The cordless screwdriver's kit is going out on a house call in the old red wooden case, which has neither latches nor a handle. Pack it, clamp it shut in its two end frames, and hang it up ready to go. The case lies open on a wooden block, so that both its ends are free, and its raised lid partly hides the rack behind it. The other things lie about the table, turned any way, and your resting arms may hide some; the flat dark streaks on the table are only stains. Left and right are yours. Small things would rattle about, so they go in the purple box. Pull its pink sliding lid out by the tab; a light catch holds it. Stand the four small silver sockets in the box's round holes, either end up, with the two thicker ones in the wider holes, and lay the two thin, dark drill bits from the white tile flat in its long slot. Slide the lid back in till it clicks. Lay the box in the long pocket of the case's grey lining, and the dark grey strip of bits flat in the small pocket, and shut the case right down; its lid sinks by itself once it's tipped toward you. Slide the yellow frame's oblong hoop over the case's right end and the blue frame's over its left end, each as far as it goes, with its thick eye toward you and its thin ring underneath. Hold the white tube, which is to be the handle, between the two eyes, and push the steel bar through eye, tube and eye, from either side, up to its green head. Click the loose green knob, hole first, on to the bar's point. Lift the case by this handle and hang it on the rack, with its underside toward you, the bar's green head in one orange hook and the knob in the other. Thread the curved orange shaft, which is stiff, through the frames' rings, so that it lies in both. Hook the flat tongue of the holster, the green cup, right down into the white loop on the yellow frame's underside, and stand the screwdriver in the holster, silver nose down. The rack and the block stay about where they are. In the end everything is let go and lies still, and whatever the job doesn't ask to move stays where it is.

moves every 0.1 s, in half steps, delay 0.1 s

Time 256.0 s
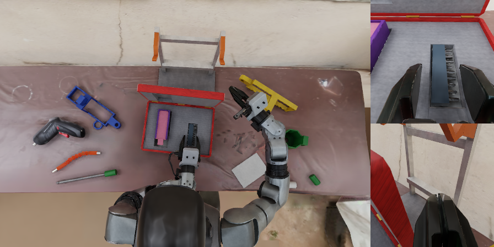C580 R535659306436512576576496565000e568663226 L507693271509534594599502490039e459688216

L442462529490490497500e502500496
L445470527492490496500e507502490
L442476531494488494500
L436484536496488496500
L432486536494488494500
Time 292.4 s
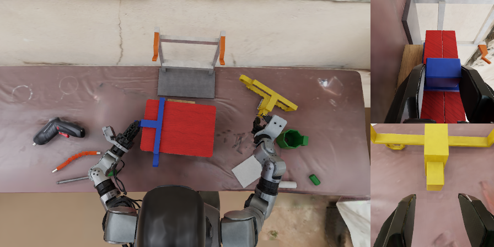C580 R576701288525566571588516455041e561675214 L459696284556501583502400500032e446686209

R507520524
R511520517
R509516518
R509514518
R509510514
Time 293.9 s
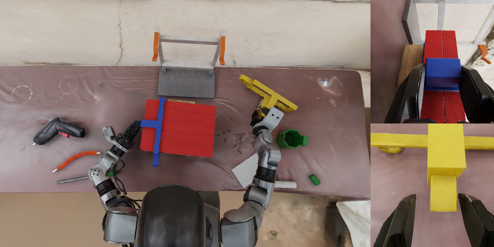C580 R577708296524566571588516455041e560674221 L459696284556501583502400500032e446686209

R504496502
R504496502
R504496502
R502498502
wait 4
R500500500500500500460
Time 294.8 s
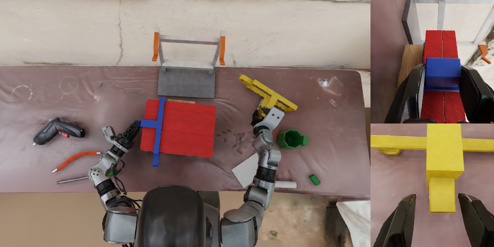C580 R578708296525566571588516455041e560674221 L459696284556501583502400500032e446686209

R500500500500500500460
R500500500500500500473
R500500500500500500481
R500500500500500500481
R500500500500500500481
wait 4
R500478498502498502490
R498456498502496504490
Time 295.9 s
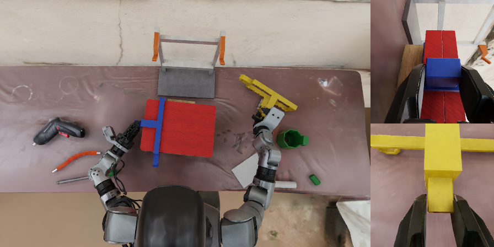C580 R578708296525566571588515455020e560673221 L459696284556501583502400500032e446686209

R500440496498486500490
R504436498496476496490
R506444496491466490490
R500458496487460491490
R500466494485460489490
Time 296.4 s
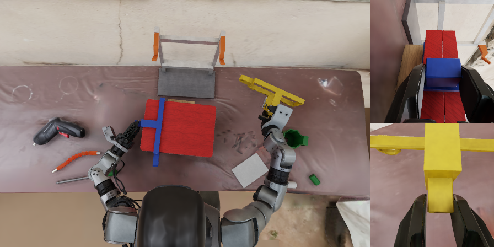C580 R580697295518568571594508468020e567667221 L459696284556501583502400500032e446686209

R504470494483460489490
R508472494485460487490
R510480491483460487490
R508484494485460489490
R514478499489460489490
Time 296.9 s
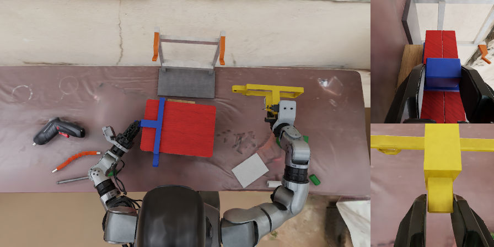C580 R581690294502576565600497500020e574653223 L459696284556501583502400500032e446686209

R514488493489460489490
R516486493491460486490
R514488491493458488490
R512488491495458488490
R507486488499458488490
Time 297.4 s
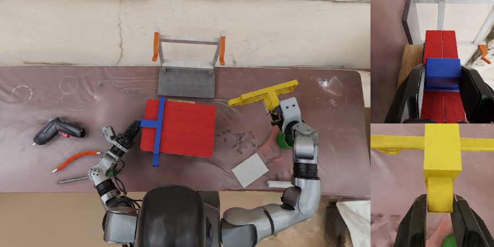C580 R583688292488581557594491532020e577644223 L459696284556501583502400500032e446686209

R503482486501456490490
R491478480504454492490
R487478477504456494490
R476476471504456496490
R462472474506454498490
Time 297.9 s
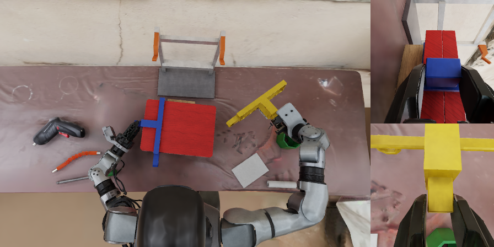C580 R581686287475584549577487562020e578641221 L459696284556501583502400500032e446686209

R458472474506454500490
R452476475504454502490
R451486477502456504490
R451494477500456504490
R453508479498456504490
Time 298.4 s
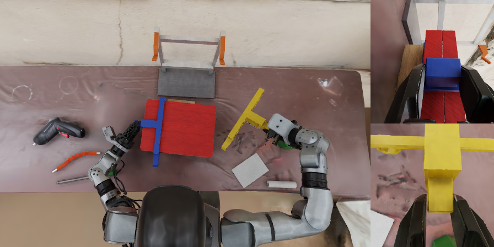C580 R571685279459584535550489586020e578639218 L459696284556501583502400500032e446686209

R455520479494458502490
R457528480492458504490
R465528484492464502490
R477524487494474502490
R485516491496482502490
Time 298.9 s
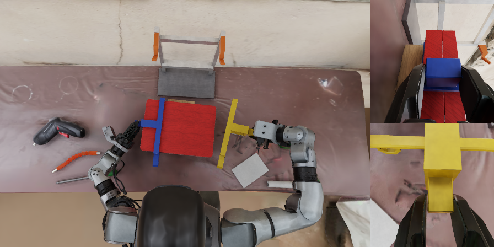C580 R560691274448584515520495598020e577644221 L459696284556501583502400500032e446686209

R484514495498486502490
R484510499500488502490
R488508501500492502490
R488502505e498492508
R490500507e500486506
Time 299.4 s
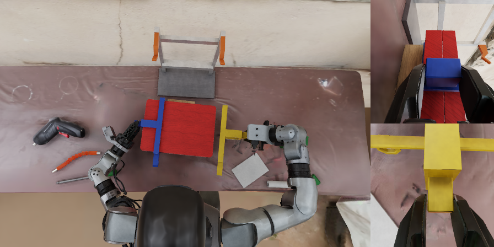C580 R556695272446584506508498600020e576646223 L459696284556501583502400500032e446686209

R486498507
R480500505502502506490
R486496509
R493492510
R497492510502504504490
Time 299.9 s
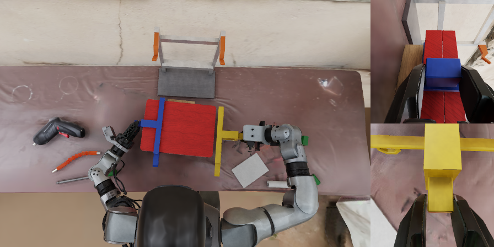C580 R553696272447584505506499600020e576645223 L459696284556501583502400500032e446686209

R497492510
R499492510
R500492508502504504490
R500492508502504504490
R500492508502504504490
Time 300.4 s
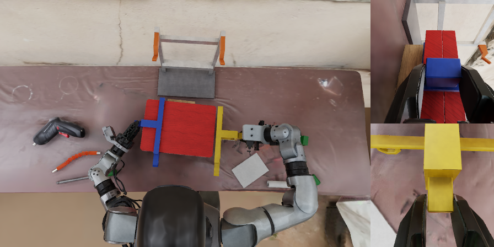C580 R553696272446584504506499600020e576645224 L459696284556501583502400500032e446686209

R500492508502504504490
R500492508502504504490
R501492510504504504490
R498492508
R498492506
R498494504
R500494504
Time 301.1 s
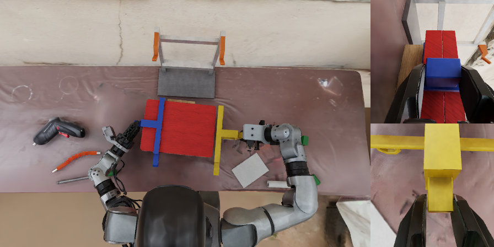C580 R552696273445584505507498600020e576645224 L459696284556501583502400500032e446686209

R502496504
R502496504
R502496504
R502496504
R502496504
R502496504
R500496504
R500496504
R500498502
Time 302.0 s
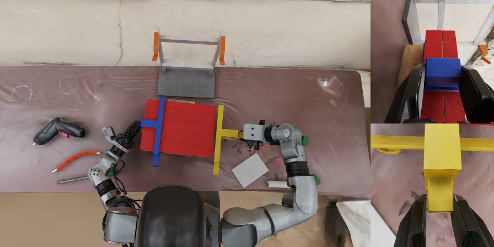C580 R552695273445583506508498600020e576645224 L459696284556501583502400500032e446686209

hold
R496498502
R490498505498500502490
R490498505
R488498505
R486500501
R486502501
R486506501
